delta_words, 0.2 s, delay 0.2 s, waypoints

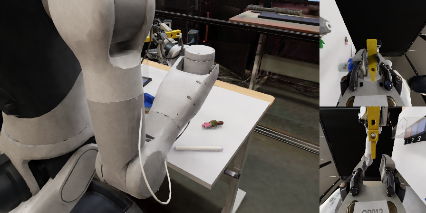R -26 251 811, -51 0 86, 0 100 0, 41. L 35 252 912, 75 0 -66, 0 -100 0, 25. Camera 490, 0 53 85, 100 0 0

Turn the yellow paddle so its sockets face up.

R left 11 away 19 tipaway 0 close 1 L right 1 tipaway 0 close 25
